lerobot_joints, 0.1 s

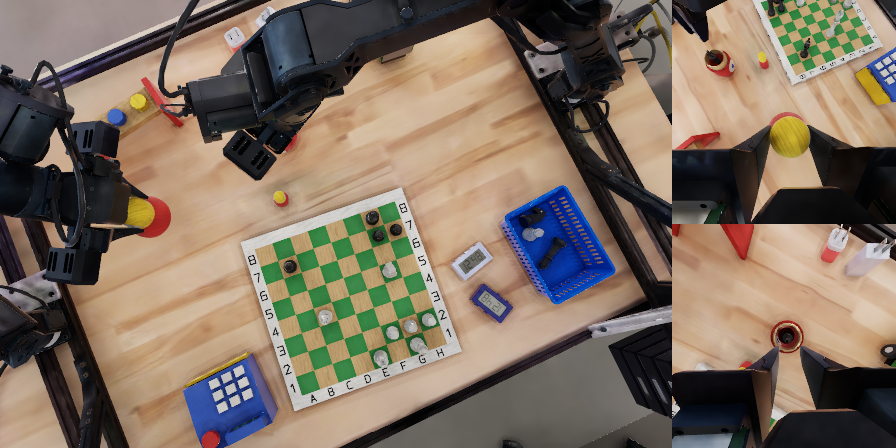R joints -10 128 114 -67 11 51, 114 -2 104, 23 13 -96, 47 -88 -1, 23. L joints 30 72 56 -61 21 57, 68 222 146, -21 -36 -91, -87 50 0, 40. Camera -115 16 704, 10 -5 -99, -42 -91 0
{"right_j1.pos": -9.7, "right_j2.pos": 128.1, "right_j3.pos": 114.1, "right_j4.pos": -66.7, "right_j5.pos": 11.4, "right_j6.pos": 51.0, "right_grip.pos": 29, "left_j1.pos": 30.0, "left_j2.pos": 72.3, "left_j3.pos": 56.0, "left_j4.pos": -61.0, "left_j5.pos": 20.8, "left_j6.pos": 57.1, "left_grip.pos": 50}

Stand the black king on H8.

{"right_j1.pos": -10.3, "right_j2.pos": 129.5, "right_j3.pos": 111.8, "right_j4.pos": -63.1, "right_j5.pos": 11.3, "right_j6.pos": 50.4, "right_grip.pos": 28, "left_j1.pos": 30.0, "left_j2.pos": 72.3, "left_j3.pos": 56.0, "left_j4.pos": -61.0, "left_j5.pos": 20.8, "left_j6.pos": 57.1, "left_grip.pos": 33}
